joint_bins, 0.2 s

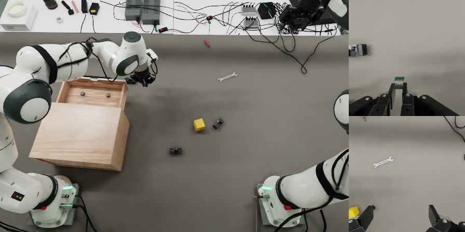R joints 12 12 -13 -82 4 92 -3, 611 -509 429, -3 3 -100, 4 -100 -3, 89. L joints -22 35 -15 -99 10 134 -33, 546 131 100, 0 -3 -100, -14 -99 3, 16. Camera -54 -17 1074, 39 -1 -92, 0 -100 1

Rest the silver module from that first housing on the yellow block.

128 128 128 128 128 128 128 255 122 129 128 130 128 127 122 0
